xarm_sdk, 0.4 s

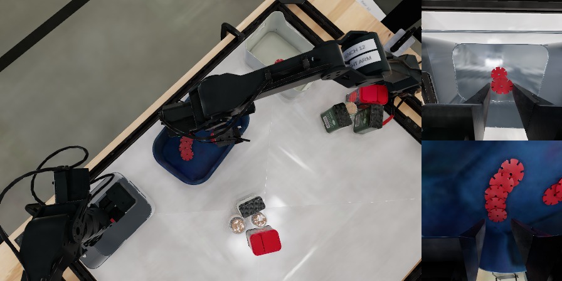R 268 -82 36, 17 -13 -98, 44 90 -4, 36. L 253 278 54, 0 1 -100, 2 -100 -1, 30. Camera 140 48 755, 11 -10 -99, -70 -72 -1
right.set_servo_cartesian([268.1, -82.5, 36.3, -177.7, 12.2, 154.2])
right.set_gripper_position(379)
left.set_servo_cartesian([252.8, 277.6, 53.6, -179.6, -0.2, 1.0])
left.set_gripper_position(320)

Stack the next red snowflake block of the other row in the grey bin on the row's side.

right.set_servo_cartesian([268.5, -82.6, 33.7, -177.5, 12.2, 154.7])
left.set_servo_cartesian([253.2, 277.9, 51.6, -179.6, -0.2, 1.0])
left.set_gripper_position(199)
